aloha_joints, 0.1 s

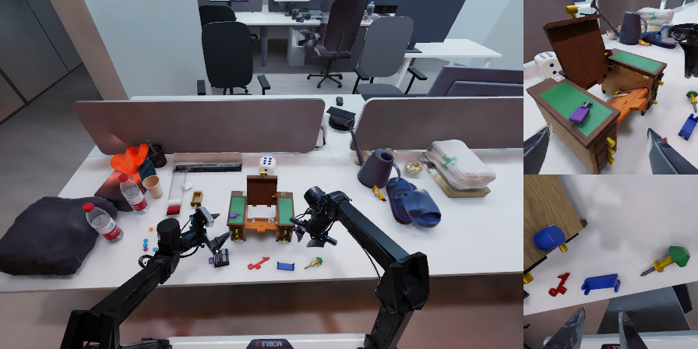R joints 21 104 90 -71 -13 47, 321 -135 122, -3 26 -97, -43 -87 -22, 28. L joints -4 77 36 25 47 16, 360 150 184, 59 -78 -21, -80 -60 -2, 83. Camera -57 29 865, 69 -2 -72, -2 -100 1
[-0.068, 1.351, 0.636, 0.429, 0.813, 0.274, 0.93, 0.365, 1.809, 1.564, -1.231, -0.235, 0.824, 0.31]

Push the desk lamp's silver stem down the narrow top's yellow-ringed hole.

[-0.068, 1.351, 0.636, 0.429, 0.813, 0.274, 0.94, 0.296, 1.782, 1.503, -1.269, -0.270, 0.929, 0.41]
